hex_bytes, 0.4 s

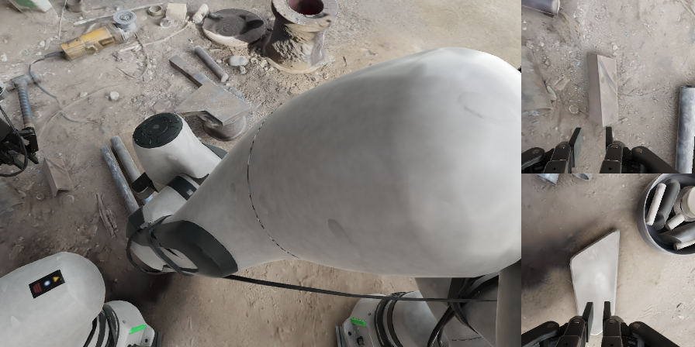R -125 657 238, 1 100 0, 58 0 81, 15. L -566 624 374, 0 100 0, 85 0 52, 29. Camera 759, 3 87 49, 100 -4 0

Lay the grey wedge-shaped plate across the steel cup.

78179F81C80C8077B2D44800800800800800800AC3
